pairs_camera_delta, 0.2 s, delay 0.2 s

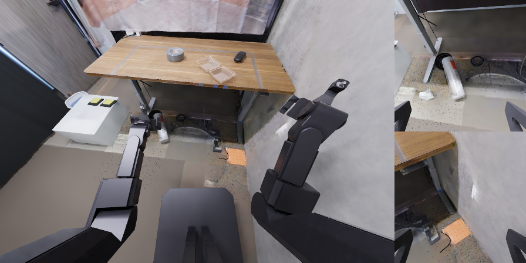R 403 -73 422, 51 -21 83, 76 56 -32, 99. L -271 -74 630, -12 -46 88, 98 6 17, 100. Base. Camera 471, 2 -52 -85

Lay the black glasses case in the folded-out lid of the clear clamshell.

R: position x=+0 y=+0 z=+0 rotation rx=-0.1 ry=+0.0 rz=-0.1 | L: position x=+0 y=+0 z=+0 grip=-1 | base forward=+20 left=-3 turn_left=+1.4
